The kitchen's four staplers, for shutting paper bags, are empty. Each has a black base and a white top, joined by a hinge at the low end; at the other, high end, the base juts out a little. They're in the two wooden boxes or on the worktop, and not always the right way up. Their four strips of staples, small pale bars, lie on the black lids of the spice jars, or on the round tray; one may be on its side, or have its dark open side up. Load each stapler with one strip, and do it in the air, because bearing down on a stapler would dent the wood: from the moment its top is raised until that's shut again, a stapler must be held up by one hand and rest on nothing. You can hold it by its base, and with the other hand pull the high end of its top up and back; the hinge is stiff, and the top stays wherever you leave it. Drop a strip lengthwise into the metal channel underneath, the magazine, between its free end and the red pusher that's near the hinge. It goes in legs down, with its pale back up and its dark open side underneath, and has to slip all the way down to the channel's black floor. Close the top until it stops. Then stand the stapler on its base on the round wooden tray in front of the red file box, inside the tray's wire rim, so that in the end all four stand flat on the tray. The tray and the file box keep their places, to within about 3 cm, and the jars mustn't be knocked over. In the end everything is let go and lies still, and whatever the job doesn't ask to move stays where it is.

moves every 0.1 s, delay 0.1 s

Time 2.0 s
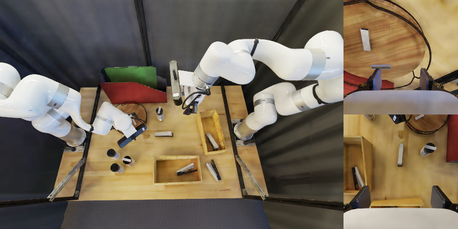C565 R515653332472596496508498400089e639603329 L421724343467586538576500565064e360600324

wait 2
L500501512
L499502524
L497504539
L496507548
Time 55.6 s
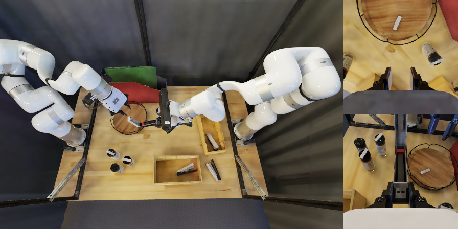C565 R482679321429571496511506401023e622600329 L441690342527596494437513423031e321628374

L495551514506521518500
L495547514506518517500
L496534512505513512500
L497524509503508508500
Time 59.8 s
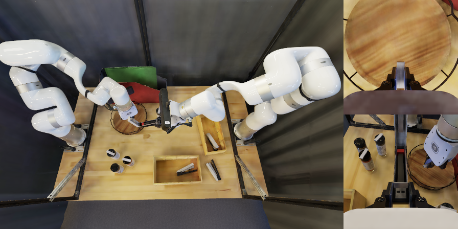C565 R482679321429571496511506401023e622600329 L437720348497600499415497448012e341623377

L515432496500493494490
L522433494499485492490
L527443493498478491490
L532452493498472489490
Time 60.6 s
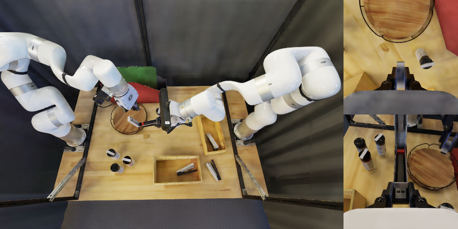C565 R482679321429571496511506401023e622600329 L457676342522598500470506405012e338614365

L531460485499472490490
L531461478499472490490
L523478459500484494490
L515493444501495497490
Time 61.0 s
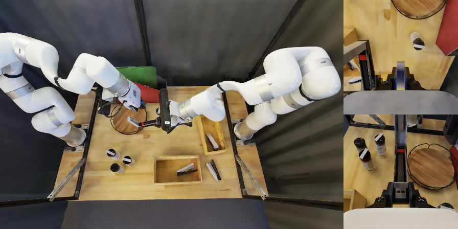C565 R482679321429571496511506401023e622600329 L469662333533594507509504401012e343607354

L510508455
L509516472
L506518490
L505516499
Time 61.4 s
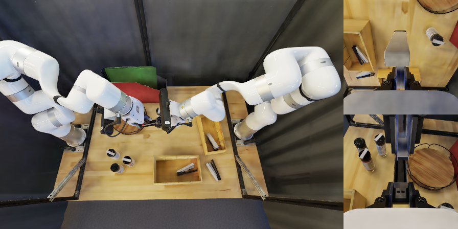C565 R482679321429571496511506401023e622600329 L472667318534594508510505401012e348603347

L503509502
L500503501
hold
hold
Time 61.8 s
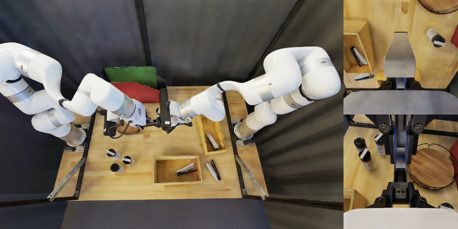C565 R482679321429571496511506401023e622600329 L473669319534594508511505401012e349603346

L500502499
L500503499
L501503500
L501503501
L501503501
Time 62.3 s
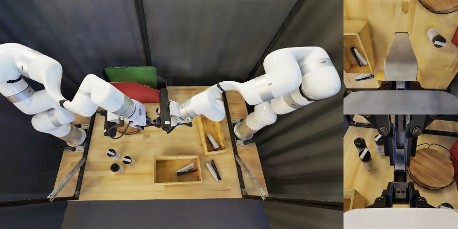C565 R482679321429571496511506401023e622600329 L473670319534594508511505401012e349603346

L501503500
L501503500
L501503500
L501503500
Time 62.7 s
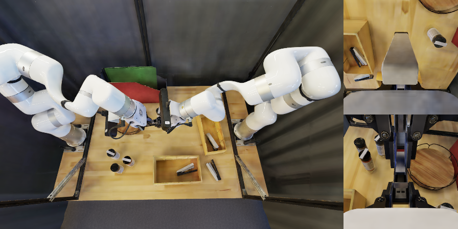C565 R482679321429571496511506401023e621600329 L474671319534594508511505401012e349603346

L500504500
L500500500
L500500500
hold
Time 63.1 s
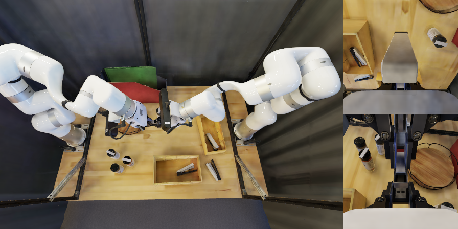C565 R482679321429571496511506401023e621600329 L474671319534594508511505401012e350603345

L500500500
L499499500
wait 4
L500500500500500500514
L500500500500500500510
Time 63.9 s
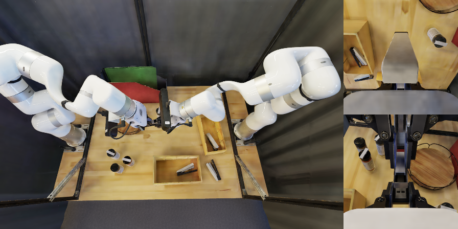C565 R482679321429571496511506401023e621600329 L474671319534594508510505401013e350603345

L500500500500500500508
hold
R501502500
hold
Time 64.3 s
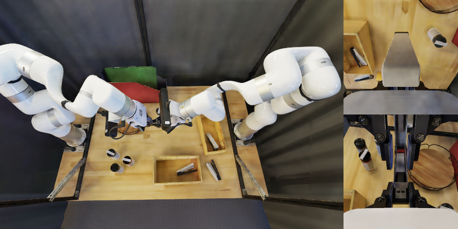C565 R482679321429570496511506401023e622600329 L474671319534594508510505401021e349603346

L499490500
L498480499
L494464496499500499495
L490455496499500499495
L479451493499501498490
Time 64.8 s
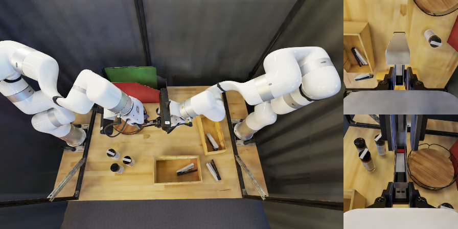C565 R482679321429570496511506401023e622600329 L470659319532594509511505401018e346604348

L468455492499501498492
L456476490499501498495
L448496490
L454513491
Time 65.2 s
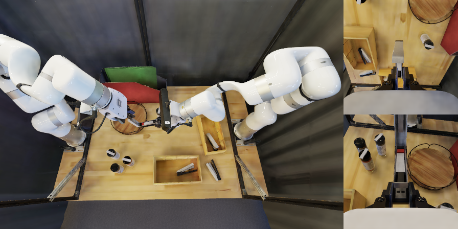C565 R482679321429570496511506401023e622600329 L452649317533594509512505401009e337608356

L465520494
L481522498
L494520499
L498512501
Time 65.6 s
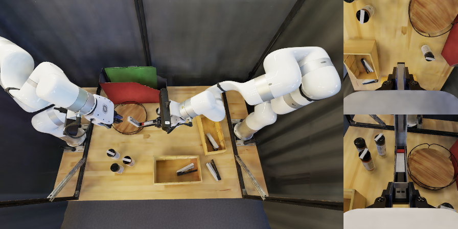C565 R482679321429571496511506401023e622600329 L444657315534594508511505401009e330613362

L499504501
hold
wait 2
L510502501
L520504502
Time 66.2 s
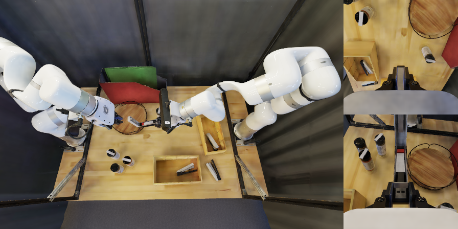C565 R482679321429571496511506401023e622600329 L445659316534594508510504401009e331612361

L530500504
L538493505
L542498506
L543506507
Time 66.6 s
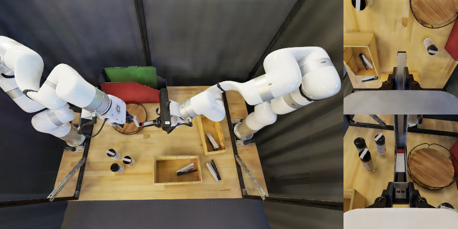C565 R482679321429571496511506401023e622600329 L460657317535594507510504401009e339607355

L536516508
L531521508
L520520506
L512516506
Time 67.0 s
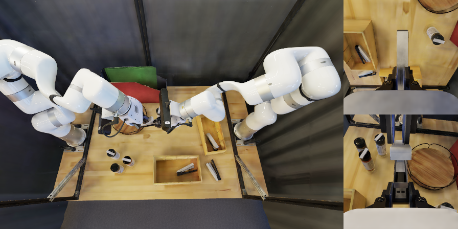C565 R482679321429571496511506401023e622600329 L473664319534594508510504401009e348603347

L507512503
L504510502
L502506501
L500503501
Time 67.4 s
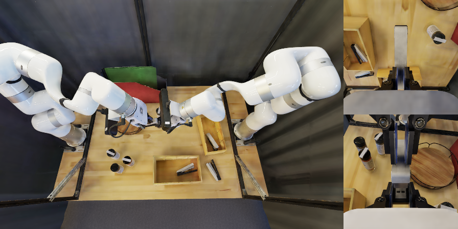C565 R483680321430571496511506401023e621600329 L475667319534594508511504401009e350603345

R499498500 L497498500501500501519
R499498500 L494494499501500501519
L494495498500500500520
L494498498499501499510
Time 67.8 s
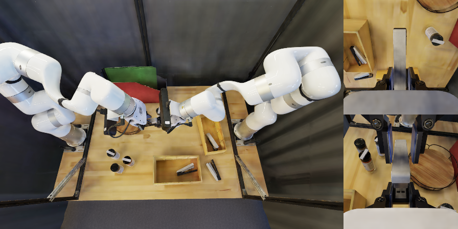C565 R482679321429570496511506401023e622600329 L474666319534594509511505401029e350603345

R501502500 L494502499500501501508
L495503499500500503500
L498507499499499508500
L500510500498499513500
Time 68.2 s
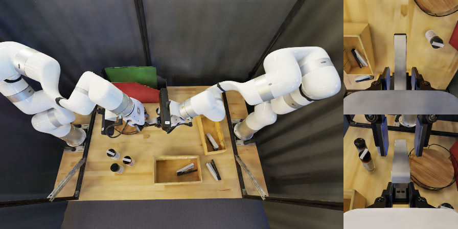C565 R482679321429570496511506401023e622600329 L471668318527596507509504401037e350603345

L504516505500499508500
L508522507
L503523504
L501519502
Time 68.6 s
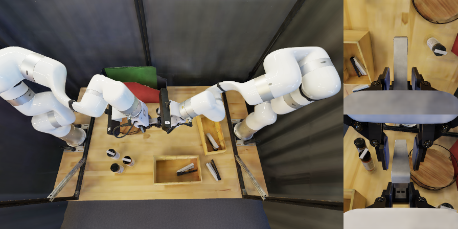C565 R482679321429570496511506401023e622600329 L473675320521598507510505401037e355601339

L500510501500499501463
L499504501500499501463
L500501500500500500476
L500500500500500500479
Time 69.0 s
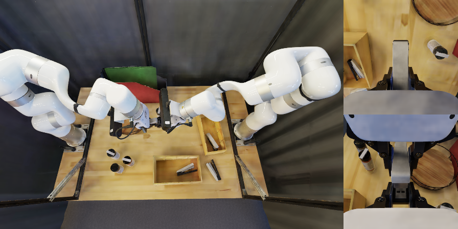C565 R482679321429571496511506401023e622600329 L473678320520598507510505401023e356601337

L500500500500500500478
L500500500500500500478
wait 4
R500500500500500500539
R500500500500500500539
R500500500500500500532
R500500500500500500513
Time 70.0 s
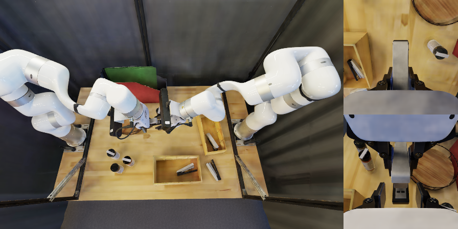C565 R482679321429571496511506401058e622600329 L473678320520598507510505401023e356601337

hold
hold
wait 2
R507492500 L489502499
R515485501 L478505498
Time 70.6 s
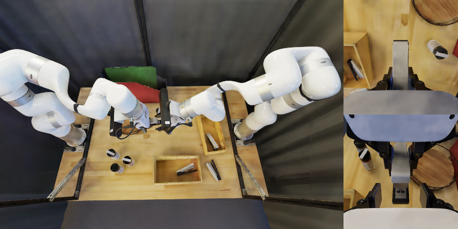C565 R484678320430571496511506401060e626601329 L472678321520598508512506401023e353602341

R527474500499502500500 L463512499499506502490
R537469498498504499500 L453517503499510503490
R542482483496511496500 L449523512498515505490
R546501470494518492500 L449527518498520507490
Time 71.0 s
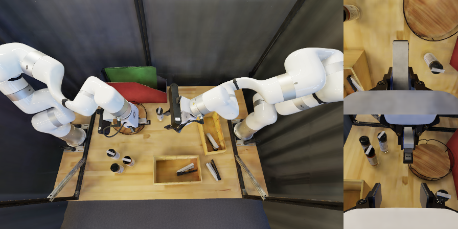C565 R498670319433574500499499400060e641605326 L454685324516599506496506400023e343607354

R546512459495518490500 L449529522498518507490
R543514458494519490500 L450529522498518507490
R542515458493519490500 L451531522498519507490
R541514459493520490500 L452533522498518507490
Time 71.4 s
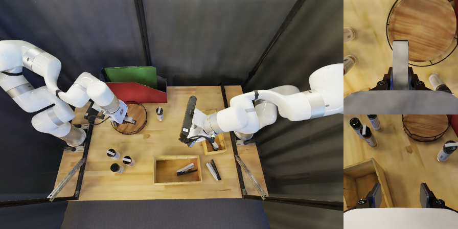C565 R518677302449585509467490406060e654611317 L433698335506600502466504406023e329617366

R541515460493520490500 L464544515498512505490
R541516459493519490500 L476553508498508503490
R542516460493519489500 L484554503499504504490
R542516460493520489500 L492550500
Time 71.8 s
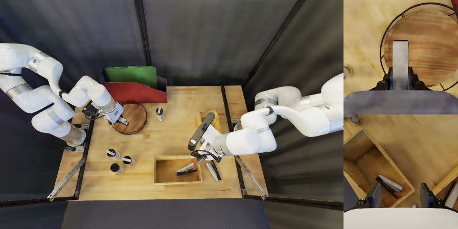C565 R537685285469594512436488424060e657614314 L423718340502600499453500412023e324622370

R541516459493520489500 L494544500
R542517459492519489500 L494539501
R541518460492519489500 L496529502
R541520462493520489500 L495522502
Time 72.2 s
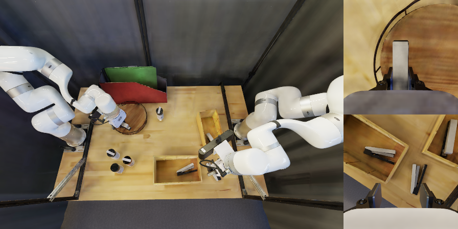C565 R556693268489599506413493452060e657614312 L422733340500600499453500412023e331618369

R534533469494516491500 L497516501
R527545477495511493500 L497512501
R518557491498506495500 L499506501500500500514
R508562499 L499502501500500500508
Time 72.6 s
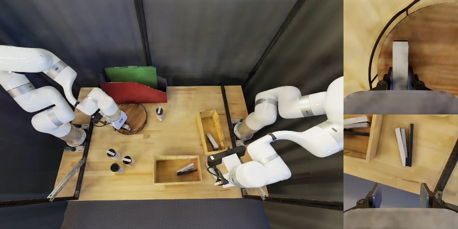C565 R566709256498600498405498469060e653613310 L422738340500600499454500411023e336617369

R507559503 L499501500500500500506
R507554503
R506540502
R508528502
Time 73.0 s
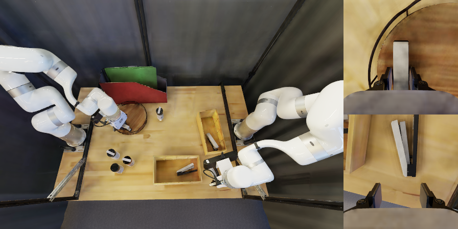C565 R566731257499600499405499470060e645611305 L421738340500600499454500411030e336617369

R505513500
R504504501
hold
hold
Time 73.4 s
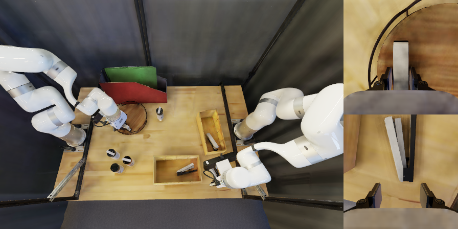C565 R567734257500600500405500469060e642611303 L421738340500600499454500411030e334617369

hold
R497503510 L500490500
R494506521 L500480500
R492511529 L504469498
R491514531 L505463498
R496518520 L506449498
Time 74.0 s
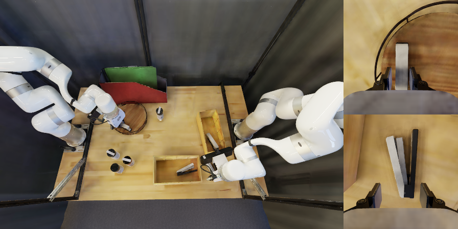C565 R563738268499600499405499469060e639610303 L420728340498600499454499411030e327620369

R501520507 L505439498
R505518500 L512435498498492495500
R504514499 L515436498495483493500
R503508499501500499460 L517449499492477492500
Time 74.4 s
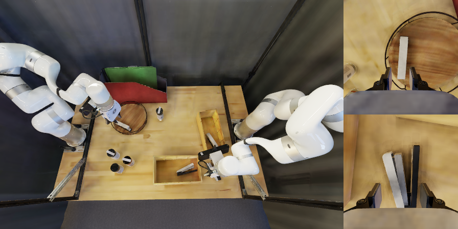C565 R563745270500600500405500470060e635610301 L422703340501600495467496406030e318624369

R502502499501500500460 L517461499491473492500
R500500499500500501460 L514468499491472493504
R500500500500500500461 L515468498491472493500
R500500501500500500461 L514468498491473493505
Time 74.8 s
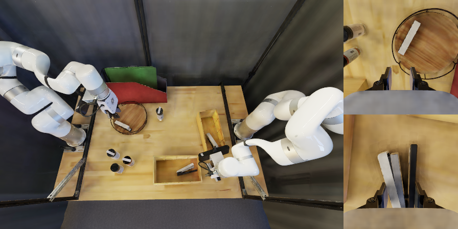C565 R564745269500600500405500470040e634610300 L428688339516598485510483402033e312625366

R499500501500500500461 L514468499491473493500
R500497500 L513468499491472493500
R500493500 L513468498491472493500
R499487500 L513468498491473493500
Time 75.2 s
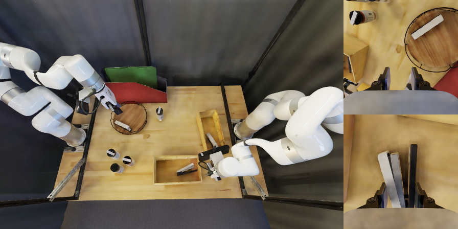C565 R564744269500600500405500469040e636610301 L434675338533593482549467419036e306625360

R498483501 L513468498491473493500
R497473501 L513468498492472493505
R497464501 L513469498492473494505
R493455501 L513470497492473494505
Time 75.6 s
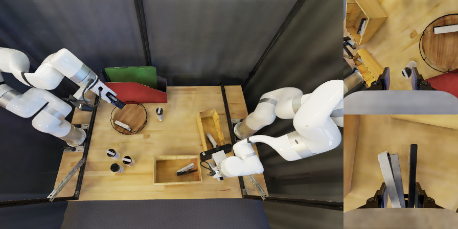C565 R565734269502600501405502469040e643610306 L440662338549586487574451454039e302623352

R492449500 L513469498492472493500
R492446499 L512471497493475494500
R493446499 L511473497493477495500
R493447499498501502490 L508480498496484496500
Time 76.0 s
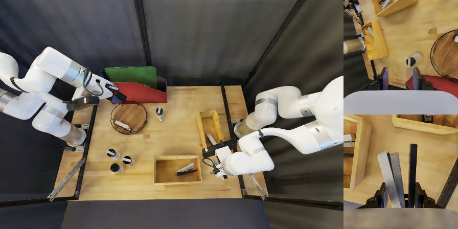C565 R565713270502600501405502469040e655614311 L445649338560580499580440495042e302619343

R492447499498501503490 L506487498498490497500
R480453506498501506490 L503494498499495499500
R470459512498502508490 L501498498
R458471522498504510490
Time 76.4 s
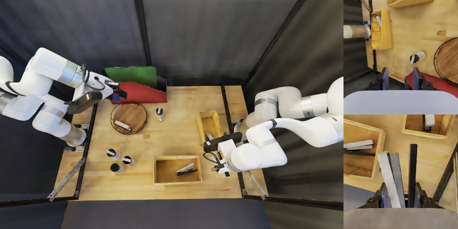C565 R558694273495600500404495471040e659616311 L447646338561579503579438503042e302617338

R448480526497504513490
R447485530497504513490
R447486531498504513490
R448487531498505512490
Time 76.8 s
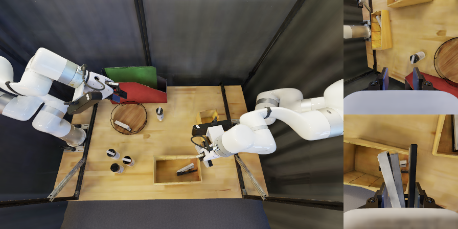C565 R534685285474596497406474476040e654614309 L447646338562579503579438503042e302617338

R448487530497504512490
R448487530497504512490
R448487530497504512490
R447487529497504512490
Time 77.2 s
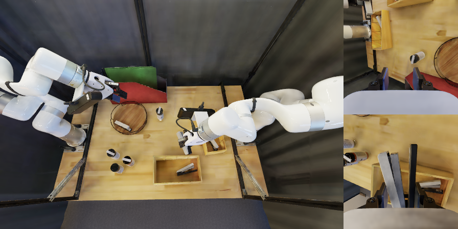C565 R510679298455589495412455483040e644610308 L447646338562579503579438503042e302617338

R447487529497504512490
R448488529498503512490
R448488528497503512490
R447488527497503512490
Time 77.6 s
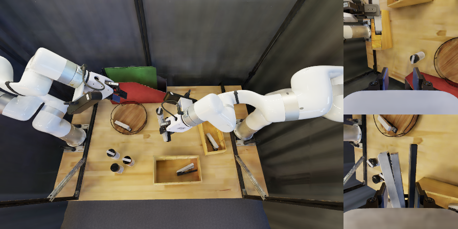C565 R487672311437578496423437490040e629604313 L447646338562579503579438503042e302617338

R447488528497504512490
R451490524496503511490
R455491521497502510490
R467493514497501507490
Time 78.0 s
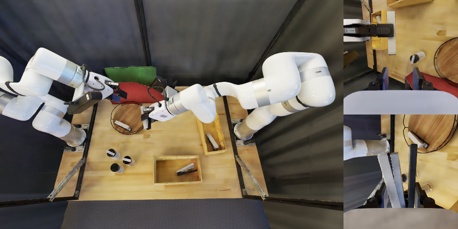C565 R465666324424565498435424496040e613601324 L447646338562579503579438503042e302617338

R478496506497500505490
R489497500 L505506500
R497500498 L510513500
R499499496 L513521501
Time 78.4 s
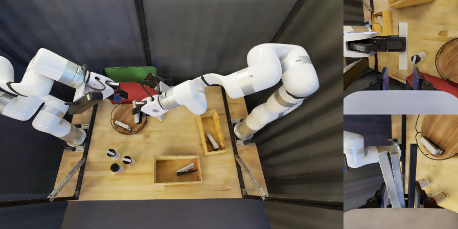C565 R460665326421562497439421498040e606601332 L449648337562578503578438503042e304616338

R500499500 L514523502
L515524502
L515524502
L512521501
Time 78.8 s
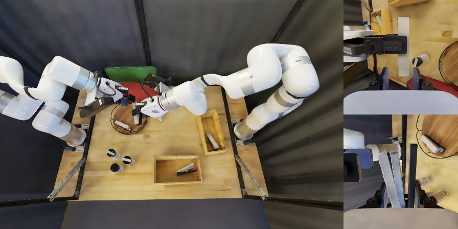C565 R460665326421561497439421498040e606601332 L456656338562578503578438503042e309612338

L509518501
L505510501500500500460
L501505501500500501460
L500501501500500500471
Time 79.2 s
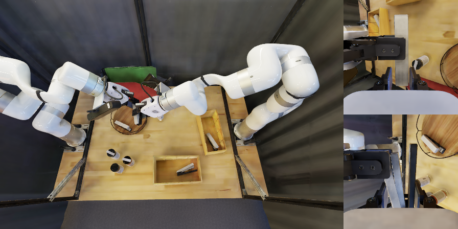C565 R460665326421561497439421498040e606601332 L458661338561579503579438503021e313610337

L500499501500500500480
L500500501500500500480
L500499501500499500480
hold
hold
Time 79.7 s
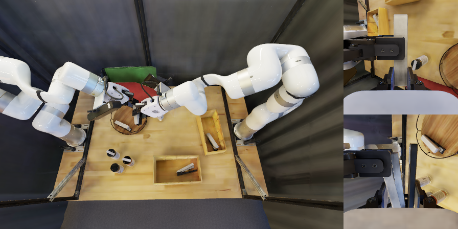C565 R460665326421561497439421498040e606601332 L458661338561579503579439503021e313610337

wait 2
R500500500500500500524
R500500500500500500524
R500500500500500500520
R500501500500500500506
